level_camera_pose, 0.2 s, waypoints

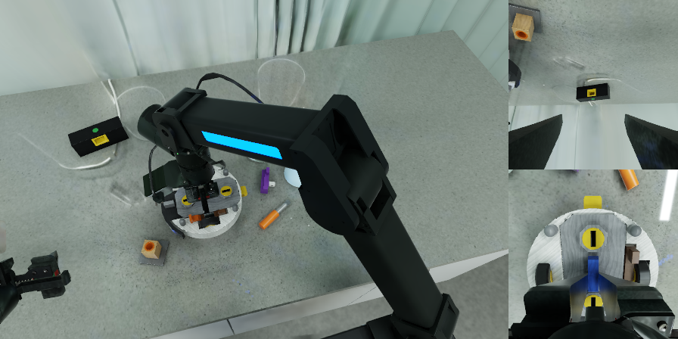R -96 603 307, 1 100 0, 26 0 -96, 12. L -334 499 138, -12 70 70, -99 0 -17, 64. Camera 713, 1 85 52, 100 -1 0
R476651327501600500526500404012 L417625284488570570401500483064

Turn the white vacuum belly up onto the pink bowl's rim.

R477654327501600500527499404000 L417625284488570570402501483064
